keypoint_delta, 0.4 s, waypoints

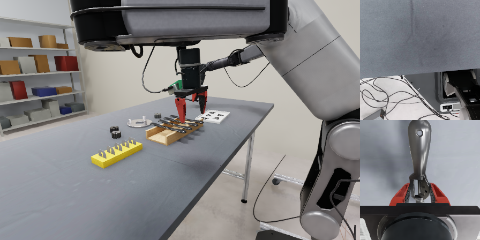R 111 293 1420, -23 97 12, -56 -3 -83, 35. L 44 169 596, 9 100 1, 64 -7 77, 98. Camera 353, 0 30 95, 100 0 0

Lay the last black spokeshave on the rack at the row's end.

R485459349491500489504499509
